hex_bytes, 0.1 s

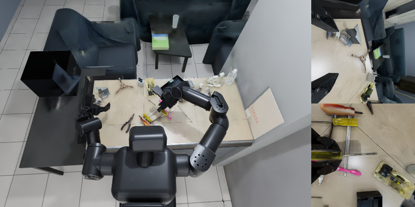R 67 1209 604, -18 97 17, 72 1 69, 22. L -350 1146 631, 24 59 77, 95 0 -30, 103. Camera 1260, 2 88 47, 100 -2 0

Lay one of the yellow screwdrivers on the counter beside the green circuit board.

815800798800800800FFF800800800800800800000
